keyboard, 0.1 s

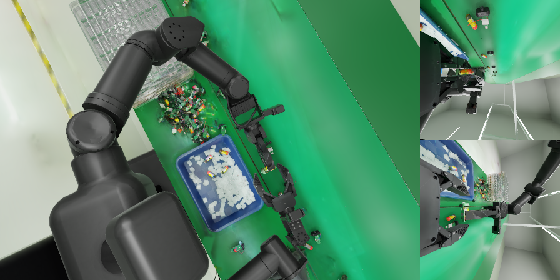R 208 904 -27, -36 26 89, 93 0 38, 84. L 216 902 -21, 44 26 -86, 10 -97 -24, 18. Camera 1047, 0 100 8, 100 0 0

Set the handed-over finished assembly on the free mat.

R> x40 L> x18
